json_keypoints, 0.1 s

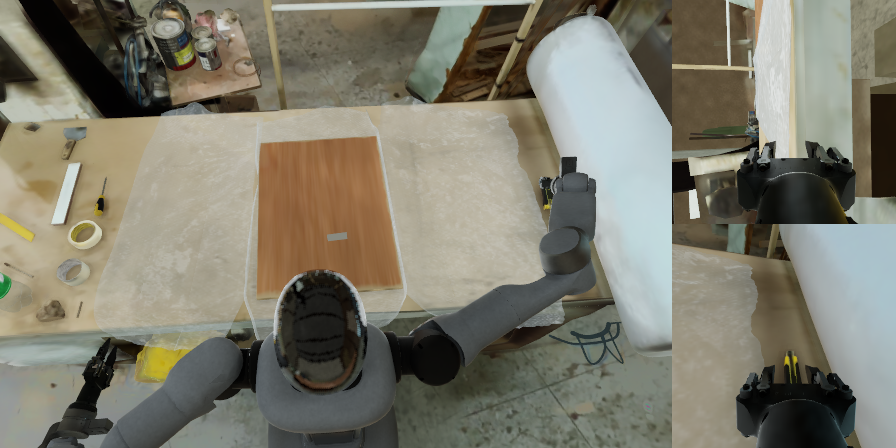R 603 -815 108, 61 -34 -72, -22 -94 26, 46. L 145 641 28, 96 -8 -26, -26 1 -97, 45. Camera -144 -11 1209, 49 -3 -87, -6 -100 0
{"right": {"points": [529.9, -774.2, 193.5, 610.0, -784.4, 98.8, 595.6, -846.3, 116.2]}, "left": {"points": [29.6, 650.5, 58.6, 136.9, 641.3, -3.6, 153.5, 640.4, 59.4]}}

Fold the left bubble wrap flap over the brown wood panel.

{"right": {"points": [530.1, -774.1, 193.6, 610.0, -784.8, 99.0, 595.9, -845.6, 116.1]}, "left": {"points": [52.7, 651.9, 43.5, 160.2, 642.3, -18.1, 176.5, 641.0, 44.6]}}
